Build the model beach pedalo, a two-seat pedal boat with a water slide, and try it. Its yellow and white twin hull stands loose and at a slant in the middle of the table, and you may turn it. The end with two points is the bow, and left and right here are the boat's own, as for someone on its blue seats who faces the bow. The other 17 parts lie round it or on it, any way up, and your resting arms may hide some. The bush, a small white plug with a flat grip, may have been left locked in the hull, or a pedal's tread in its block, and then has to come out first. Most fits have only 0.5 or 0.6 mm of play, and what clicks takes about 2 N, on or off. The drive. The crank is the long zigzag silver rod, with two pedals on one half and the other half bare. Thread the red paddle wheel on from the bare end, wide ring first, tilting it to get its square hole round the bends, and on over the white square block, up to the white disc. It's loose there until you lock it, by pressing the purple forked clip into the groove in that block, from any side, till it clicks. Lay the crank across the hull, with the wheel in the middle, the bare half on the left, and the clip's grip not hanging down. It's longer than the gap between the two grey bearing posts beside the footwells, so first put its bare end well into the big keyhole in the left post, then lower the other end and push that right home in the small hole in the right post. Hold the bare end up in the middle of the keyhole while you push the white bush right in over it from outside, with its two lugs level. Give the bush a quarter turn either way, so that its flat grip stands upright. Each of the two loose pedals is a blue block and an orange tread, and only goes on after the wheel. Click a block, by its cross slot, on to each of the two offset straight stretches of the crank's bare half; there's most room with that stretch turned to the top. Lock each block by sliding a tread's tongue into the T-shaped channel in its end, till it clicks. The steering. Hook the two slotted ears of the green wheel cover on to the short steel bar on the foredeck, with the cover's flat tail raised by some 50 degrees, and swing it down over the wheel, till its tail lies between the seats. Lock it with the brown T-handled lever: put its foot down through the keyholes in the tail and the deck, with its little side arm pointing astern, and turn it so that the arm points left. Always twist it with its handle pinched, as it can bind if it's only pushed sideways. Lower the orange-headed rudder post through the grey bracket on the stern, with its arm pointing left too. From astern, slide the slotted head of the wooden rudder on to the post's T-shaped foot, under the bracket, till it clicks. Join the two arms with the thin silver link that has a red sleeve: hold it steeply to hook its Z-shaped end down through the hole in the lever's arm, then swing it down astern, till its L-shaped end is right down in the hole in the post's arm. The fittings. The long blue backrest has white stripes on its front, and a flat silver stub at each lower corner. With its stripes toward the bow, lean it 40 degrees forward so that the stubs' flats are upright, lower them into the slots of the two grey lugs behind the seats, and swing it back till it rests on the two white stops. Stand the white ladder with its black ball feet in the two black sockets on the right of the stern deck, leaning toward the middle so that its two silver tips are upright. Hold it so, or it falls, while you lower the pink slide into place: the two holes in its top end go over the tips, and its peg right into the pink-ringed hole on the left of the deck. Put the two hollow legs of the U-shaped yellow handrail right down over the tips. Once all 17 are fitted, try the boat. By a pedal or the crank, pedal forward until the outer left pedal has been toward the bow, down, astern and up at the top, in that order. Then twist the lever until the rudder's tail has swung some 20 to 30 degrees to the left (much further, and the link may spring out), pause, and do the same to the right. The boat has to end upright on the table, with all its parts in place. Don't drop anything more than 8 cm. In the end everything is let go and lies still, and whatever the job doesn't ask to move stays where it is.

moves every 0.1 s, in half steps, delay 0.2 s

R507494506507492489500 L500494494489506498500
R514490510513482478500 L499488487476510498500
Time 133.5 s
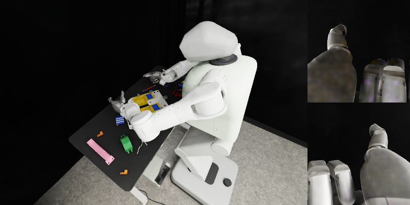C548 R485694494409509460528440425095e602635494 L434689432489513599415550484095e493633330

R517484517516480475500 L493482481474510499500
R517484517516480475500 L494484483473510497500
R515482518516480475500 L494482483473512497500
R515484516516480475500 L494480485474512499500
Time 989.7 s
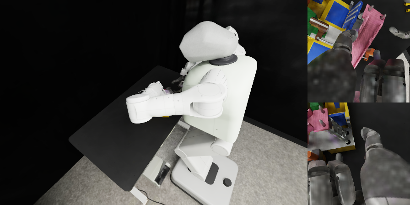C548 R546700473406535498475438575063e636606499 L526695442503550586596522484051e487618343

R512510515525474499500
R511510513525474499500
R511512513525474497500
R513514512525472497500
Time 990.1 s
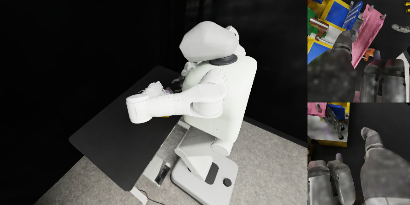C548 R548703476408537486462426555063e636606499 L526695442503550586596522484051e487618343

R513514512525472497500
R511514513524472495500
R511514513524472495500e475482507
R511512513524472495500e472480506
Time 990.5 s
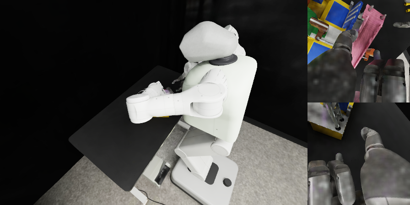C548 R551705479413542475452419534063e635604499 L526695442503550586596522484051e487618343

R508510514526472495500
R510512515524472495500
R510512515524472495500
R510512515523472493500
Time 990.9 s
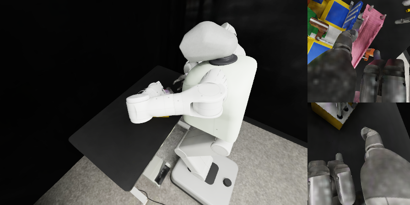C548 R554709482422552465443418504063e629601501 L526695442503550586596522484051e487618343

R511510517523470493500
R511510517521470494500
R509510518521470494500
R509508518521470494500
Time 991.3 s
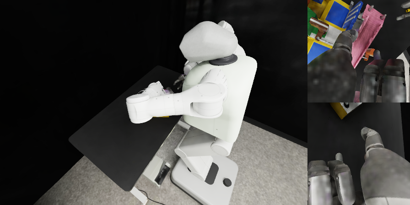C548 R556711486433562459442422478063e623597501 L526695442503550586596522484051e487618343

R509506518521470494500
R508506521523470493500e452474497
R508506521523470493500e447476495
R506506521521468494500
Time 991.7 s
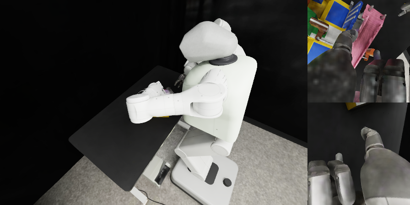C548 R558713489444570456445429456063e617594501 L526695442503550586596522484051e487618343

R507506523519468495500
R509504522519470493500
R508504521521470492500
R507504523521468492500
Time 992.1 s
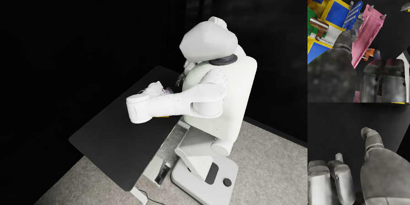C548 R560714494457579457455440434063e607590500 L526695442503550586596522484051e487618343

R507504523519468493500
R507502523519468493500
R509502522519468493500e449488483
R507502523519468493500e448490481
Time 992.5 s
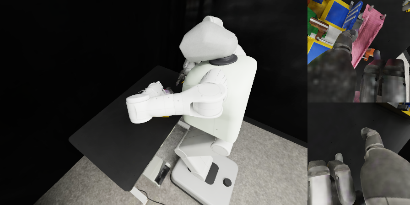C548 R561715499472588461470453417063e599587498 L526695442503550586596522484051e487618343

R507502525521468492500
R509504524518468491500
R511504524518468491500
R512504525518468491500
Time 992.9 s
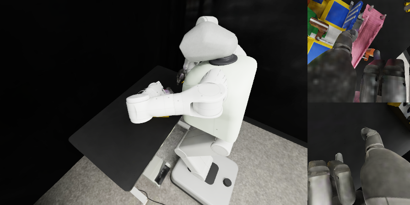C548 R564715505487594470492469405063e588586494 L526695442503550586596522484051e487618343

R512504525516470492500
R506502515509482495500
R508502514509482495500e471506485
R512504521514474492500e463510482
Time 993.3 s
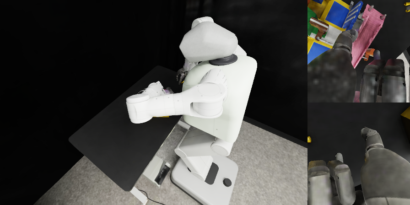C548 R566716509497598479509479403063e581587491 L526695442503550586596522484051e487618343

R508504514511480494500
R509504514511482494500
R514506520512476493500
R513506517511480494500
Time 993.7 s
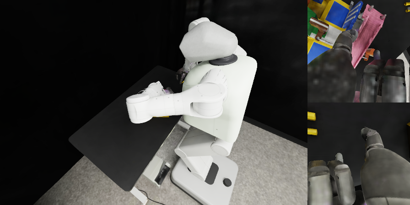C548 R568717513504599488524487404063e576588488 L526695442503550586596522484051e487618343

R512506515509482496500
R515506516511480494500
R515506516511480494500
R508504510507486497500
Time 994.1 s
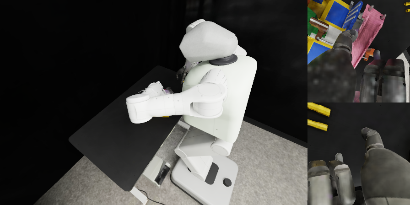C548 R571718517510599497538493408063e573591487 L526695442503550586596522484051e487618343

R509504507505490496500
R512504508505488496500
R512506508505486496500
R511506507505488496500
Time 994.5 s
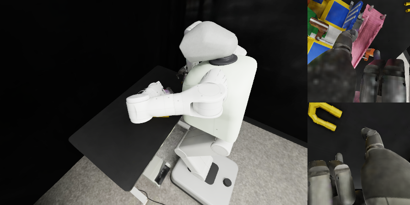C548 R573719519512599503547496412063e570594485 L526695442503550586596522484051e487618343

R509504507506490498500
R508504505504492499500
R508504503503494497500
R508504503503494497500
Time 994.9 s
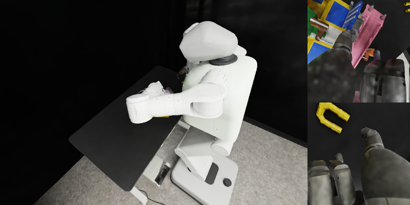C548 R575720520514599507554499416063e569597485 L526695442503550586596522484051e487618343

R508504503502494499500e510504509
R507504502502494499500e513502512
R505504502502496499500
R505504502502496499500
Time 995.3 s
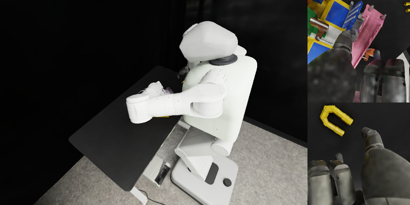C548 R577720521515598510558499418063e569598485 L526695442503550586596522484051e487618343

R505504502502496499500
R505504502503496497500
R505502502503496497500
R505502502e518498513
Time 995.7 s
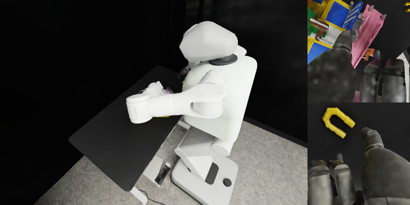C548 R577721521516598511560500420063e571599486 L526695442503550586596522484052e487618343

R506504504502496499500e521498516
R508504503
R507502502502496499500
R505502502
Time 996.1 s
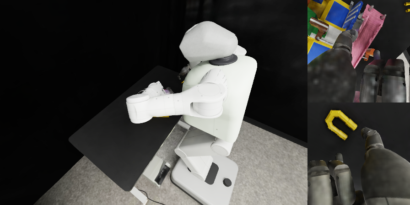C548 R579722522517598513563500422063e573599488 L526695442503550586596522484052e487618343

hold
hold
hold
hold
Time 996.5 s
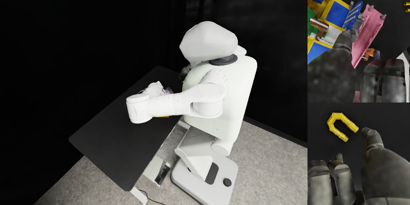C548 R580722522517598514564500423063e574599489 L526695442503550586596522484052e487618343

R501508502500498500489
R503516503499498498489
R505516502499500498495
R503514501
R503514503e523504517
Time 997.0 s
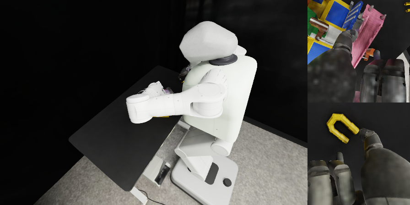C548 R580724523517598514565500424055e575601490 L526695442503550586596522484052e487618343

R505512502499500498500e529500519
R506510504
R501510502
R503508501501500497500
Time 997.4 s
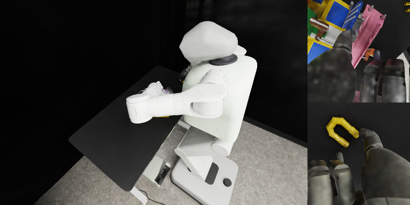C548 R580727523518597514565499424055e578602492 L526695442503550586596522484052e487618343

R503506501e525496514
R503506501e533496520
R504504505
R503506501
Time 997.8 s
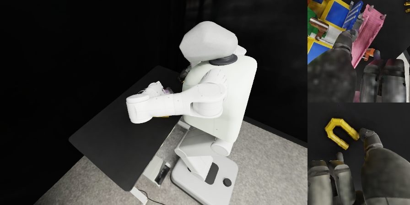C548 R580728523519597514565499424055e580603493 L526695442503550586596522484052e487618343

R503508501
R503508501e521502509
R503506501e524500512
R503506503
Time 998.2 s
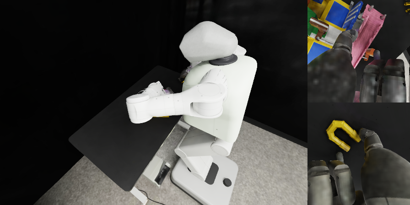C548 R581730523519597514565499424055e583604494 L526695442503550586596522484052e487618343

R501506502
R503506501
R502504499e518500508
R502504499497500499493e521500509
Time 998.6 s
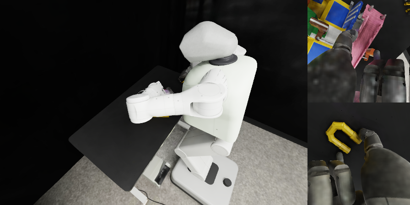C548 R581731524518597515565499424055e586604496 L526695442503550586596522484052e487618343

R502504499497500499493
R504504499
R504504499
R504502499
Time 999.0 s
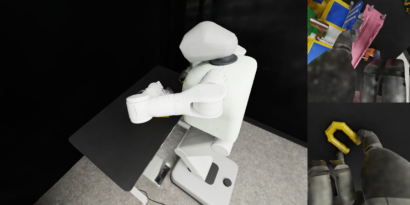C548 R581731524518597514565499424048e588604497 L526695442503550586596522484052e487618343

R506502498
R506502498
R506502498
R505502496
R505502496
R506502498
R506502498
R506502498
R506502498
R504502499
R504502499499500498491
R505500496499500498491
R505500496
hold
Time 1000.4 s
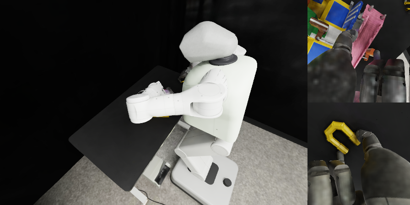C548 R581731524518597514565499424044e588604497 L526695442503550586596522484052e487618343

R502498499
R502494499
R500486500500500500489e517484506
R496480501501500502489e519478506
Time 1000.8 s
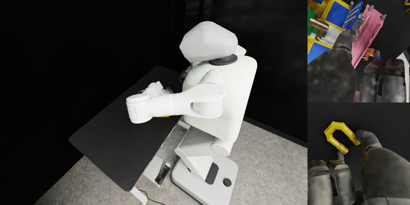C548 R581731524519597514565498424043e588604497 L526695442503550586596522484052e487618343

R497474503501502502489
R498470501
R496480501
R496494501
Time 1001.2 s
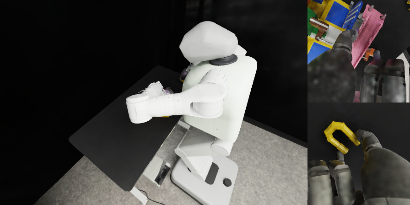C548 R582726524519597513565498424043e590600497 L526695442503550586596522484052e487618343

hold
hold
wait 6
R492494495498504501490 L501498502501496497477
R482486487494508502490 L500494504504494494477
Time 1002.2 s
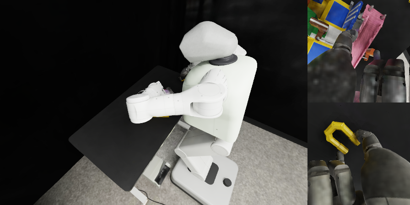C548 R581726524519597514565498424043e590598497 L526695442503550586596522484052e487618343

R480484486492508501490 L500494506506492493491
R482486486494508500490 L500496506506490493500
R482486486494508502490 L502496506505490492500
R480484486492510501490 L502494506505492492500
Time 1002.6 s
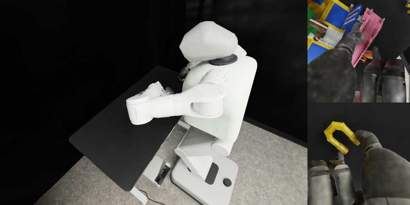C548 R578723521519598508560495420043e591594497 L526694443500547588598518490029e487619342

R485488489494508500490 L501494504504494494500
R485488489494506502490 L501496504504492494500e505520485
R484486485494508500490 L500494506503492492500e506524483
R479486484492510501490 L501496504503492492500
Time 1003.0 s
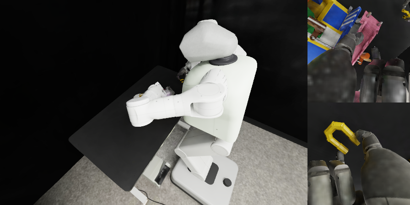C548 R574720518518598503556492418043e593591497 L527693444498544590599514496029e488621340

R480486486493508503490 L501496504504490494500
R482486486494508502490 L501496504506490493500
R482484486494510500490e490484491 L500494506505492492500
R485488489494508500490e486486492 L500496504504494494500
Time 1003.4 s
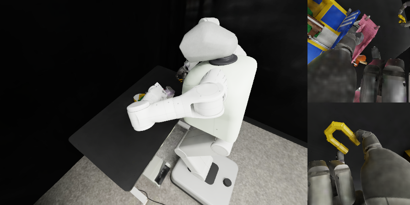C548 R570717515517598497551488415043e594588496 L527692445494541591600509503029e489625337

R485488489494506500490 L500496504504492494500e508520486
R482486486494508500490 L501494504503492492500e509524484
R479486484493508503490 L501496504503492492500
R482486486492508501490 L502496506505490492500
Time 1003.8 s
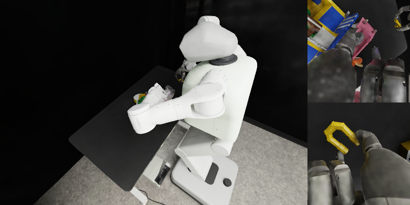C548 R566714512517598491546484412043e593585495 L527691446491539592600504508029e490628335

R482486486492508501490 L502494506505490492500
R479484484494508502490 L500494504504492494500
R485488489494508502490e491488493 L500496504504494494500
R485488489494508500490e488488492 L501496504504492494500e510522488
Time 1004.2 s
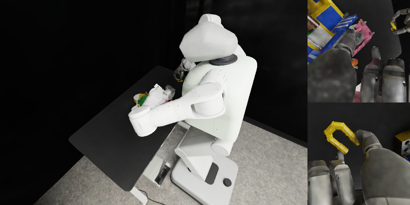C548 R563711510515598486541480411043e594583495 L527690447488536592599499513029e491630334

R482486487494508500490 L500496504504490494500e513526484
R482486486494508500490 L501498504505492492500
R481486484492508501490 L502496506505492492500
R481484484492508501490 L500494506503490492500
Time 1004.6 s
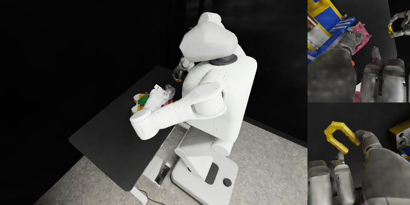C548 R560709507514597480536477410043e593580494 L527689448485534593598494518029e493633332

R482484486492508501490 L500494504505490492500
R485490489494508502490 L501496504504494494500e511520489
R485490489496508501490e491490493 L501496504502494495500e513522489
R482486486494508500490e488488490 L501496504504492494500
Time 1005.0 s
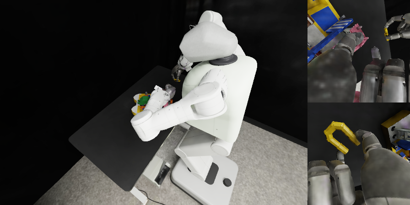C548 R555706503511596474531472409043e594578493 L527688449480531593596488524029e494636331

R479484484492508501490 L500496504506490493500
R482484486492508501490 L500494504505492492500
R482486486494508500490 L502494506505492492500
R481486484494510502490 L500494506506490493500e516524492
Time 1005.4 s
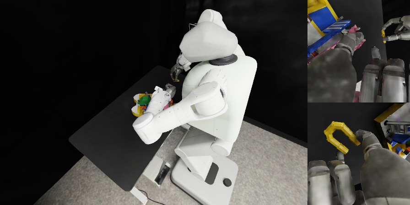C548 R552702501509594469525467409043e594577492 L528687450477529593594482529029e496640329

R487488488494508502490 L501496504504494494500e517524489
R485488489494506500490e488488490 L503500501502494493500
R482486486492508501490e484488487 L501496504503492492500
R482484486492508501490 L500494506506490493500
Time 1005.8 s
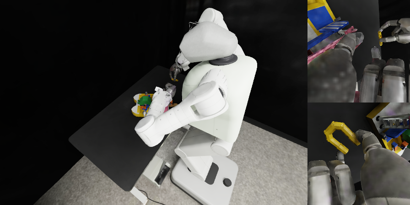C548 R548700498506593464520463409043e594575492 L528686451473528592591477533029e498643328

R482486486492508501490 L500494506506490493500
R480486486494508502490 L502494506503492492500e519524493
R479484484494508502490 L502494506503492492500e521526492
R484488487494506500490e488490490 L503498503504494494500
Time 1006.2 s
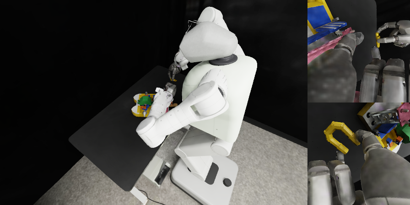C548 R544697495503591459515459410043e593573490 L527684453468525591588472538029e500645328

R487490488494508500490e484488487 L501496504504494494500
R484486487494508500490 L500496504503492492500
R481484484492508501490 L500496504505490492500
R479484484492508501490 L500494506506490493500e523524493
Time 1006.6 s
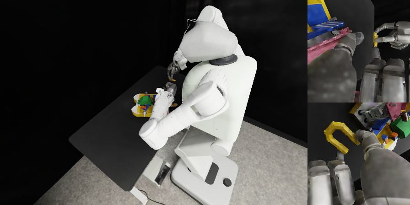C548 R541694492501589455511456411043e591572489 L528684453466525591585467541029e503648327

R480486486493508503490 L502494506506492493500e525526493
R482486486493510503490e486488486 L503496503503492492500
R487488488494508500490e481486484 L501496504502492495500
R485488489496506500490 L501496504504494494500
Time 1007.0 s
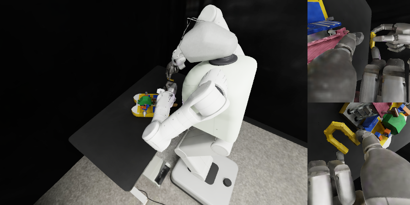C548 R537691489496586450505450414043e591571488 L528683455460523589580461545029e507652326

R482486486494508500490 L500496504505492492500
R481484484492508501490 L500496504505490492500e525522497
R482486486492508501490 L502494506505492492500e528524496
R480486486494508502490e485488484 L502496506503492492500
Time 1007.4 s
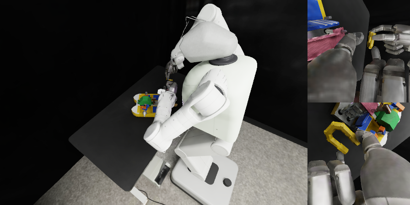C548 R533688486493584446500446416043e589569486 L528681456456521587575455548029e509655326

R479484484494508502490e482486481 L500496506504492494500
R484488487494506500490 L501496504504494494500
R487488488494506500490 L501496502504492494500
R484486485494508500490 L500496504503490492500e527520498
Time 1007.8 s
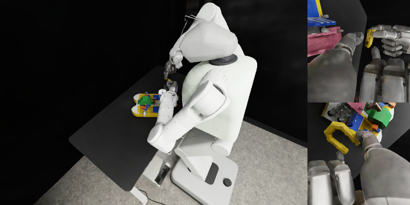C548 R529685483489582443496443418043e588567484 L529681457453521586571451550029e513658326

R481484484492510501490e488490485 L500494506505492492500e532522499
R482486486492508501490e485488482 L504496505505492492500
R480486486494506502490 L501496504504492494500
R482486486494508502490 L500496504504492494500
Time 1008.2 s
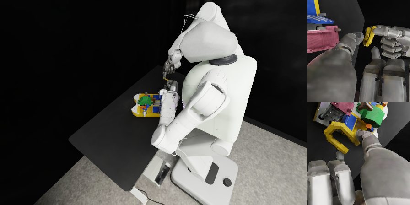C548 R526682480485578440491438422043e587566483 L529679458449521584565445553029e517661327

R485488489494508500490 L500496504504492494500
R492494495e489492487 L501498502503496497500
R493494494496504501490e485490484 L501498502501496497500e521512499
R488492492496504501490 L499498503502496495500e525514499
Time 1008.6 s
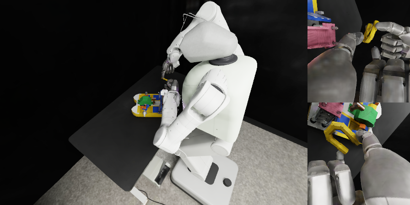C548 R523680478482576438488435425043e586565481 L529679459446520582561442554029e520663327

R488492492496504501490 L503498501502496495500
R490492491496504501490 L501498502502496495500
R491492493496504501490 L499496503503496497500
R491494493496504500490e488492485 L499498503503496497500
